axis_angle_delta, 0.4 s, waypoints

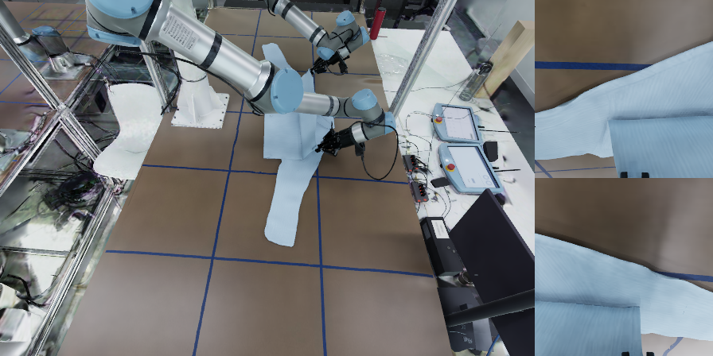R 587 -317 93, -77 9 -63, -2 -99 -12, 10. L 566 216 111, -77 -12 -63, 9 -99 9, 13. Camera 418 -1128 993, -4 58 -82, 100 7 0

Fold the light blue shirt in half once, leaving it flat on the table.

right position: 0.0 0.0 0.0; rotation: 0.21 -0.98 0.00 0.8; gripper: 4.4
left position: 0.0 -0.1 -0.1; rotation: -0.32 -0.83 -0.46 1.0; gripper: 4.4
